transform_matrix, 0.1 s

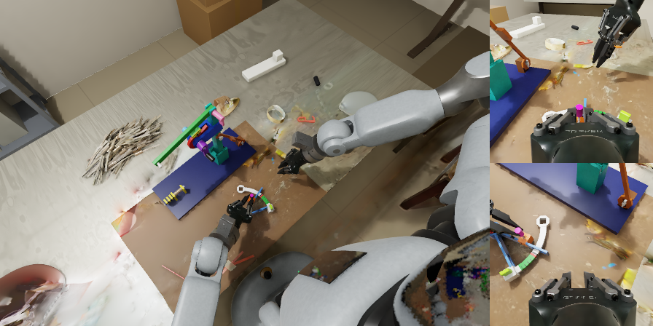R 399 -199 75, 30 31 -90, 72 -70 0, 21. L 374 -55 61, 41 -76 -50, -88 -48 1, 12. Camera 138 129 960, 36 -24 -90, -55 -83 0
right matrix: 0.631 0.716 0.297 0.399 0.645 -0.698 0.311 -0.199 0.430 -0.004 -0.903 0.075; gripper: 0.021
left matrix: 0.243 -0.880 0.409 0.374 -0.440 -0.476 -0.762 -0.055 0.865 0.005 -0.502 0.061; gripper: 0.012

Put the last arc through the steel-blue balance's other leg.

right matrix: 0.629 0.723 0.287 0.400 0.659 -0.691 0.297 -0.240 0.413 0.002 -0.911 0.077; gripper: 0.020
left matrix: 0.207 -0.915 0.348 0.377 -0.458 -0.404 -0.792 -0.054 0.865 0.005 -0.503 0.059; gripper: 0.000
